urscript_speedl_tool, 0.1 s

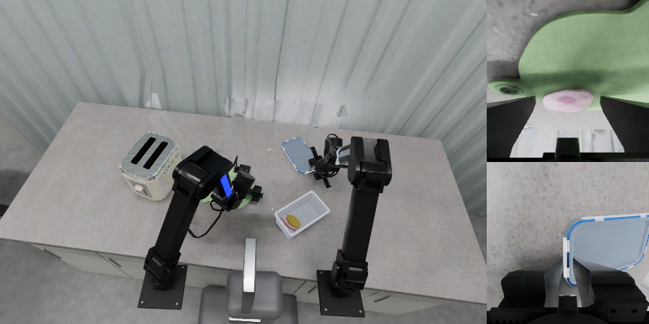R 307 969 628, -17 90 40, -35 -44 83, 13. L 19 967 543, 18 74 65, -97 0 26, 79. Camera 984, 2 82 57, 100 -2 0

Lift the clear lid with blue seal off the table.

speedl(in_tool([0.000, 0.000, 0.000, 0.03, -0.02, -0.01]), a=5) # right
rq_move(255) # right
speedl(in_tool([0.019, 0.001, 0.020, -0.01, -0.33, 0.00]), a=5) # left
rq_move(34) # left
